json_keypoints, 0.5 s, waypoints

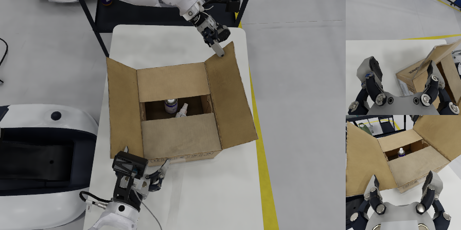R 422 -92 220, 31 88 -35, 94 -35 -4, 107. L 672 251 196, 67 -52 -53, -29 -84 45, 107. Camera 482 -195 813, 1 33 -94, 100 -4 0
{"right": {"points": [384.5, -198.3, 261.4, 362.7, -70.1, 222.2, 481.4, -114.4, 216.9]}, "left": {"points": [591.7, 313.0, 259.9, 653.7, 197.5, 224.6, 690.8, 304.4, 167.4]}}

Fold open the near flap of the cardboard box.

{"right": {"points": [385.7, -171.0, 265.1, 350.9, -54.5, 204.7, 474.4, -82.2, 213.5]}, "left": {"points": [583.4, 286.3, 319.7, 624.4, 169.9, 263.3, 678.8, 277.3, 223.6]}}
